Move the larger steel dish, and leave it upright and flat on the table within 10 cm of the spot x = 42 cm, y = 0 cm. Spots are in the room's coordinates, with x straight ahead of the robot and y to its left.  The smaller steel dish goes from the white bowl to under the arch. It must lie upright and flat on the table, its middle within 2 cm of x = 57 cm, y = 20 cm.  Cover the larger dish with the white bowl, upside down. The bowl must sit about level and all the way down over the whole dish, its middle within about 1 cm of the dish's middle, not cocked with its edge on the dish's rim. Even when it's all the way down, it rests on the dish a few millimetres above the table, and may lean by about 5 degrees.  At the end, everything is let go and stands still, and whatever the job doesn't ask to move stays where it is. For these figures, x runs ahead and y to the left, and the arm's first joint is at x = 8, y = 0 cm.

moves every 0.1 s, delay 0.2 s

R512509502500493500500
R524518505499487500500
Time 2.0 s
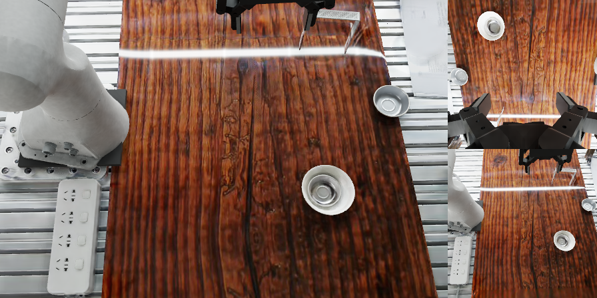C568 R521619343504600500400504498085e400538341

R524518504499490501500
R523516503500491501500
R523513503500489500500
R529521505500489500500
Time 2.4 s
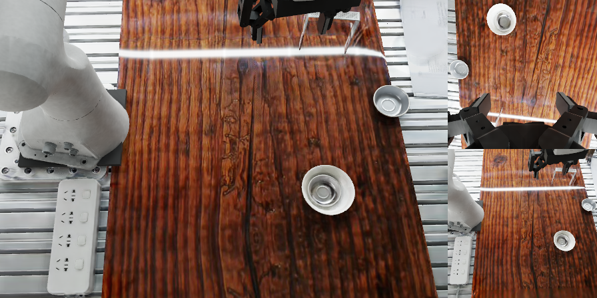C568 R528625345503600500401503484085e410534340

R520516504500493500500
R519513503500493500500
R521513503500490500500
R530523506499489501500
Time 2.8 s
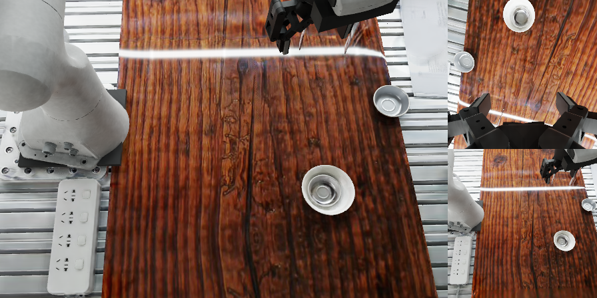C568 R537632346503600500405503470085e424531340

R522517503499493501500
R519512503500493500500
R522512503500490499500
R530522505500489500500
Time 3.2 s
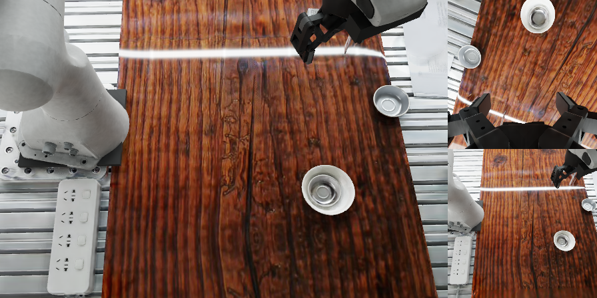C568 R547639348502600500409502458085e437530341

R521517504500493501500
R519512504500493500500
R521513504500490500500
R530523506500489501500
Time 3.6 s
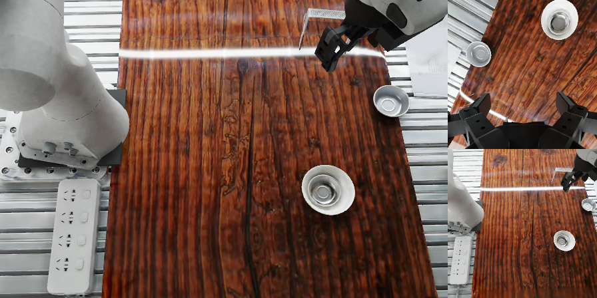C568 R556646350502600500416502446085e449531342

R521518503500494501500
R520512503500494500500
R521512504500490500500
R530522506500488500500
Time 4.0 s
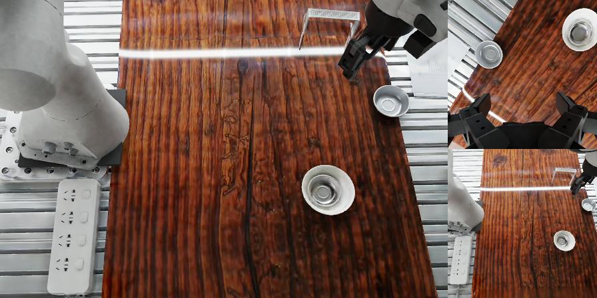C568 R565653351501600500423501436085e461534344

R521518504500493500500
R518514504501494500500
R520515504500490500500
R529525506500488501500
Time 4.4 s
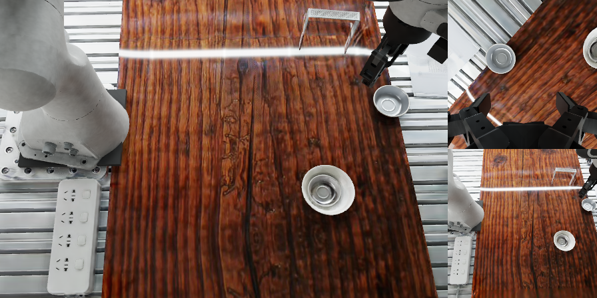C568 R574660353502600500433501426085e472538345

R520519503500493501500
R515516502500494500500
R514519502500490500500
R519532504500489500500
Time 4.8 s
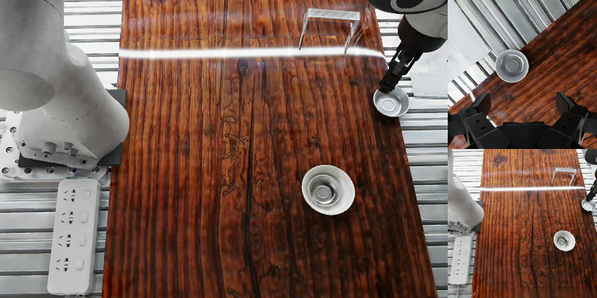C568 R582667355501600500443500418085e482544347

R515524502500493500500
R509516501500493500500
R505512501500491501500
R505520502500492501500
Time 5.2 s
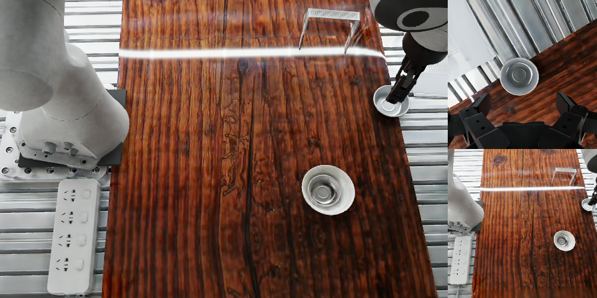C568 R588677356501600500455500411085e490550347

R506519500500494500500
R504510500500495499500
R502507500500496500500
R501508500500497500500
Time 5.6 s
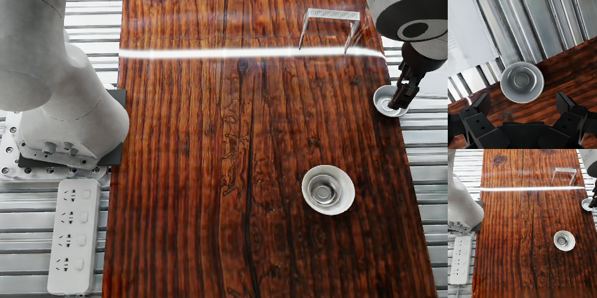C568 R590684356500600500464500407085e493554347

R502509500500497500500
R502508500500497500500
R501507500500497500500
R501508500
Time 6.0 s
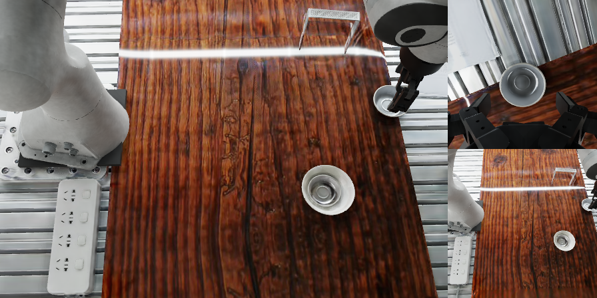C568 R590687356500600500469500405085e495555347

R501506500500498500500
R501503500
hold
hold
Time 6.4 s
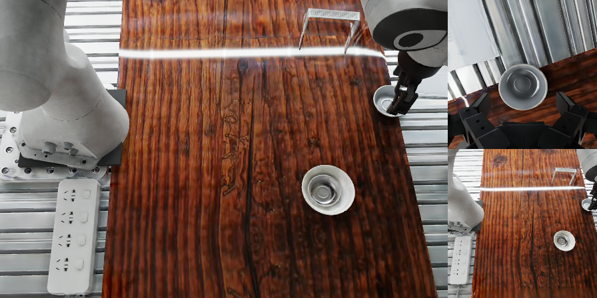C568 R590689356500600500472500404085e496556346

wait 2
R503506499
R505512498
R505515499
R503514500
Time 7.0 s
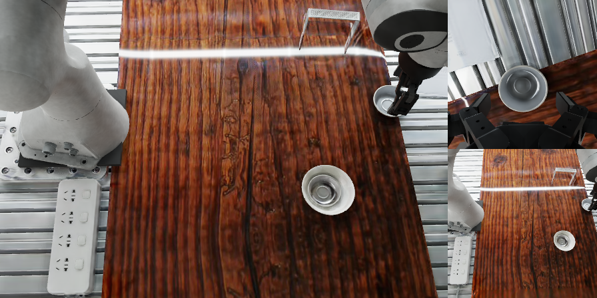C568 R591690356500600500472500404085e497557346

R501511501
R501511500
R501507500
R501502499
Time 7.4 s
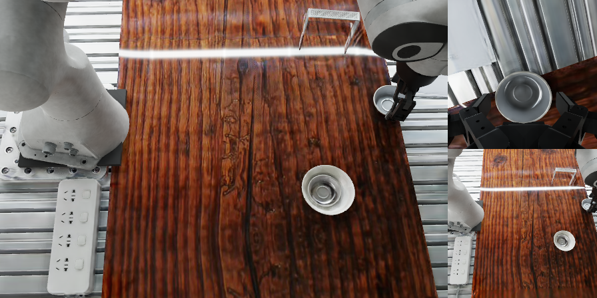C568 R591696356500600500472500404085e500561346

R501498500500500500460
R500498500500500500460
R499499500500500500460
R499500500500500500460
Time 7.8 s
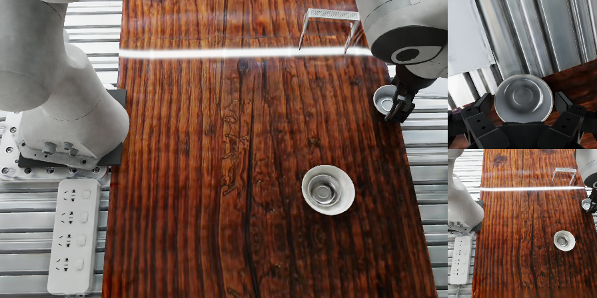C568 R592697356500600500472500404078e501562346

R499500500500500500460
R500500500500500500460
R500500500500500500460
hold
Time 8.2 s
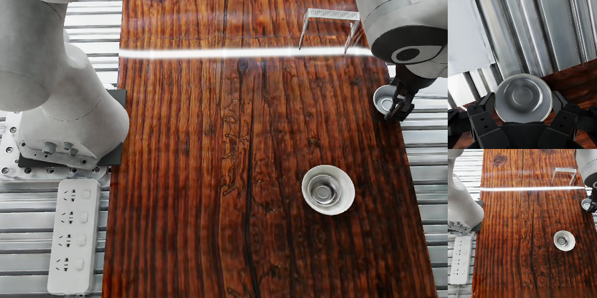C568 R592697356500600500472500404073e500561346

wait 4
R500500500
hold
hold
R500494500
R500488500
R499480500
R499476500
R499485500
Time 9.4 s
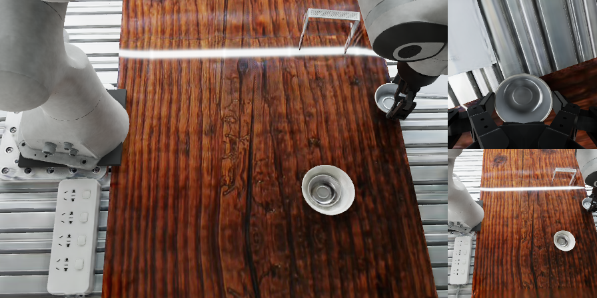C568 R592694356500600500472500404073e499560346

R499496500
R499504500
R501502500
R502499500
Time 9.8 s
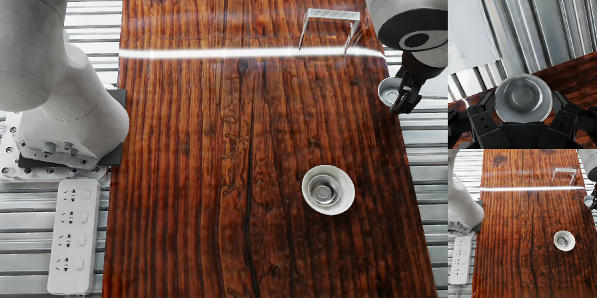C568 R591689356499600500472500404073e497557346

hold
hold
hold
hold
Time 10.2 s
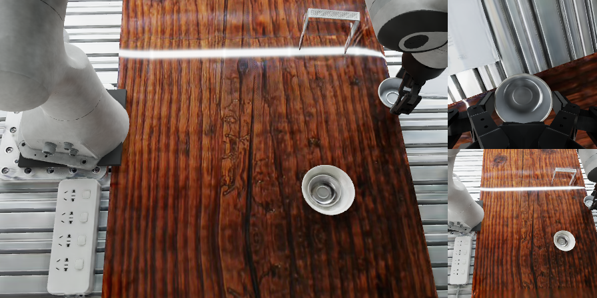C568 R592689356500600500472500404073e496557346

hold
R485500498500496500490
R470500495500492500490
R461499493500491499490
R478498495500495499490
R480500496500495499490
R474501495500492500490
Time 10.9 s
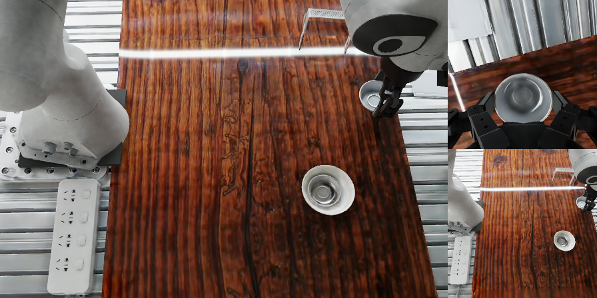C568 R581689354499600500482500402073e492552344

R462500492500491499490
R476498494500494499490
R478499496500494499490
R473500496499492500490
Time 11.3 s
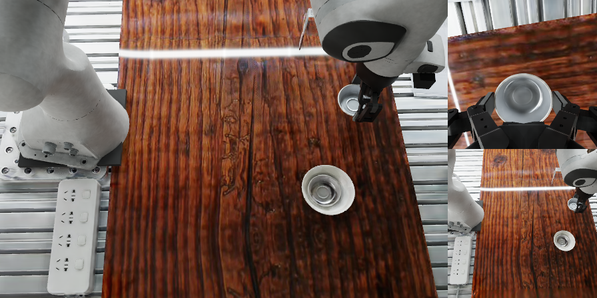C568 R570689352500600500492500400073e486547343

R462500493499491499490
R476498495500495499490
R478499495501495499490
R474500495500492500490
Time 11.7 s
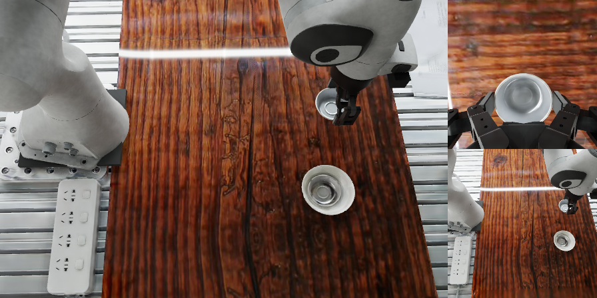C568 R558689350500600499503499400073e480543342

R462500493500491500490
R475499496500494499490
R478499496500495499490
R473500495500492500490
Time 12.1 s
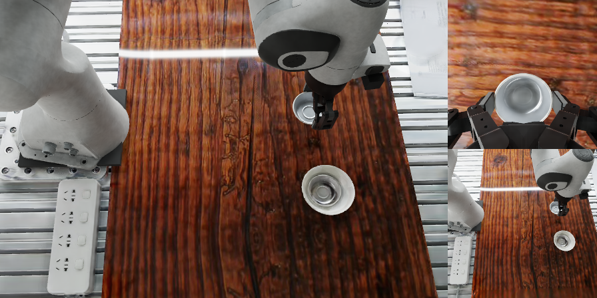C568 R546689348499600500514500401073e474539341

R462500494500491500490
R477499495500495499490
R480503496500495499490
R480506497500493499490
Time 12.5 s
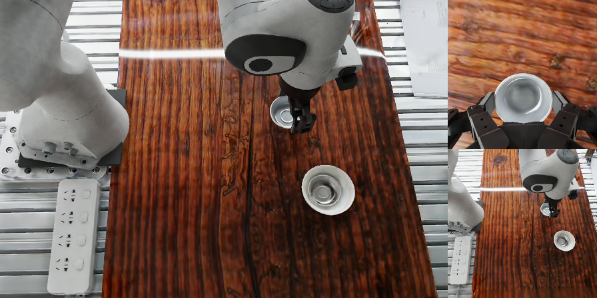C568 R535689346499600500524500403073e468536341

R474506495500494499490
R480503496500495499490
R487501497500496500490
R492505498500497500490
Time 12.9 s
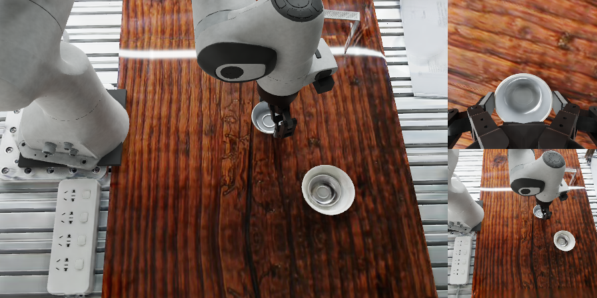C568 R526691344500600500533500405073e465535340

R495508499500497499490
R497509499
R497508499500499499490
R497506500500498500490
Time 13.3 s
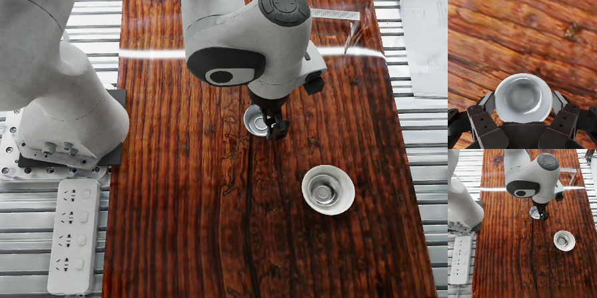C568 R523693344500600500537500407073e465535340

R497506500
R497507499500498500490
R499505499
R500502500
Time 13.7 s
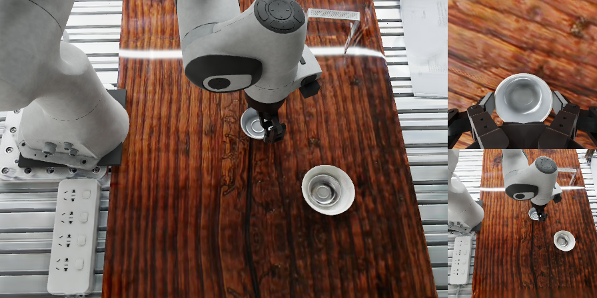C568 R521696343499600500539500408073e468536339

hold
hold
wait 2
R500500500500501499514
R500499500500501499512
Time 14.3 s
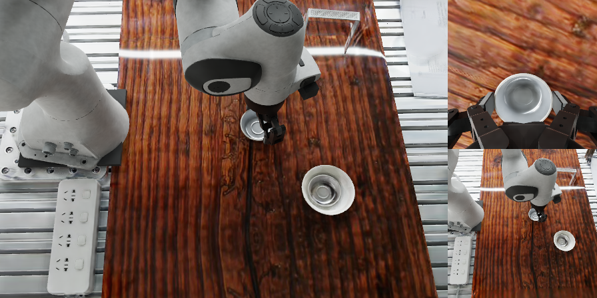C568 R521697343500600500540500408073e469537339

R499500500500500500512
R500500500500500500507
R500500500
hold
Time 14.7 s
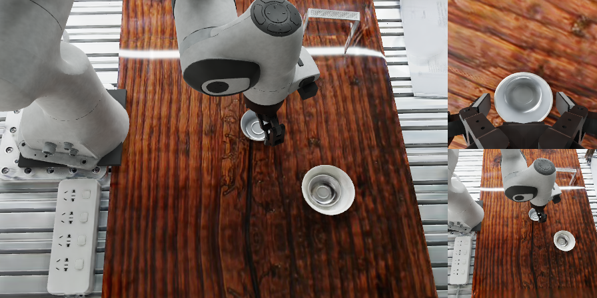C568 R521697343500600500540500408085e469537339

R501485499500498500500
R503471497500495500500
R511471486500493501460
R518485478500491501460
R522497475501491501460
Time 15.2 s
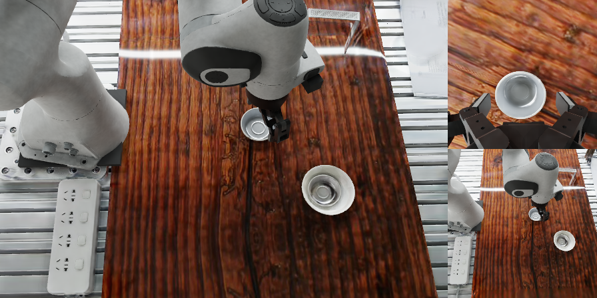C568 R523689342501600499544499410084e462534340

R522498474501491500460
R522496476500490500460
R522497476500491500460
R523499474500491501468
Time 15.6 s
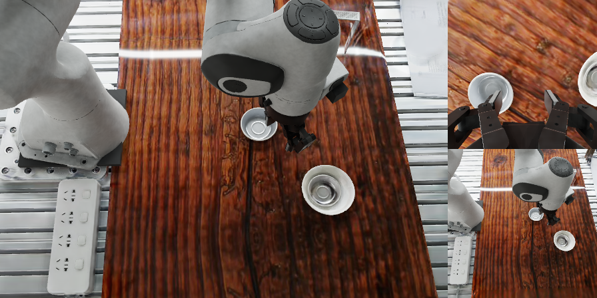C568 R532686332501600500557500418052e462534338

R523499474500490501477
R523499476500491501486
R523500475500491500495
R522500475500491500500
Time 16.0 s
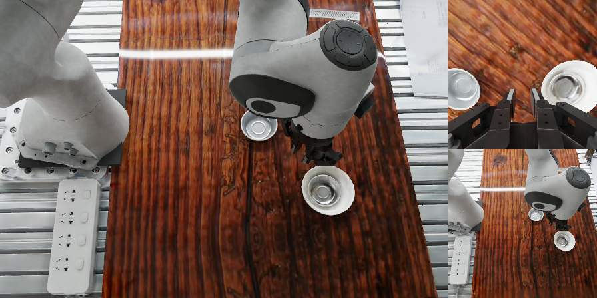C568 R541685321500600500568500426018e467536333

R520500477501492501500
R513500486501495501500
R510502490500496500500
R509504492500495500500
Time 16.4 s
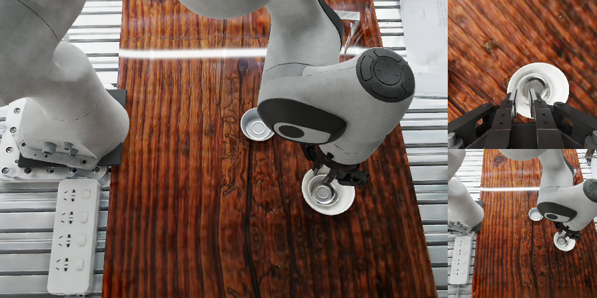C568 R550684311500600500576500435016e471539329

R510506489500496500500
R509505489501497500500
R505503493500497500500
R505502496
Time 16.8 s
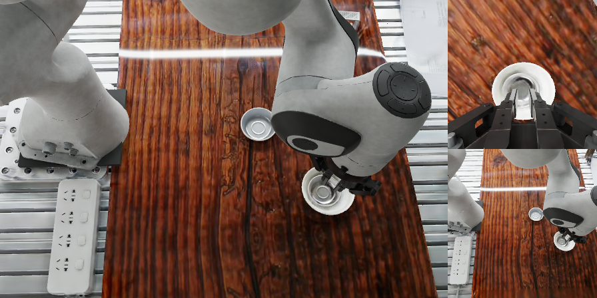C568 R554685308500600500580500440016e474541327

R505503496500498501500
R505503494500497501500
R505503493
R503502496
